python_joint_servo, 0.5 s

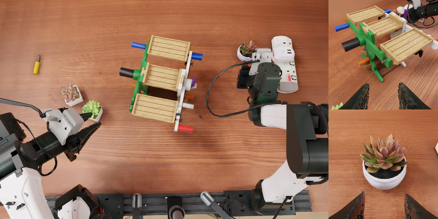R joints 0 105 34 40 2 1, 431 -265 52, 85 -6 -52, -6 -100 1, 37. L joints 32 52 46 -70 65 75, 203 196 237, 57 -71 -41, -78 -62 -2, 27. Camera 27 19 880, 30 0 -95, -3 -100 -1
right.servo_j([-0.007, 1.834, 0.596, 0.696, 0.038, 0.010])
right.gripper.move(0.037)
left.servo_j([0.556, 0.901, 0.811, -1.226, 1.129, 1.312])
left.gripper.move(0.027)

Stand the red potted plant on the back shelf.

right.servo_j([-0.007, 1.832, 0.612, 0.697, 0.040, 0.012])
